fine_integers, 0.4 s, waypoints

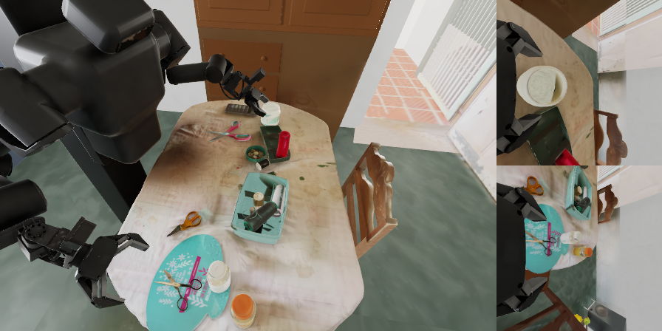R 261 -338 144, 80 19 -57, 25 -97 2, 107. L 274 508 62, 76 18 -62, 23 -97 0, 107. Camera 543 -421 695, -25 64 -73, 93 38 1
26087,-33832,14427,-26718,-3477,-14094,10660,27390,50757,6179,-27236,-3173,-13157,10660

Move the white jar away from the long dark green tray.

26087,-33832,14427,-26718,-3477,-14094,10660,29570,51181,4711,-27221,-3130,-13205,10660
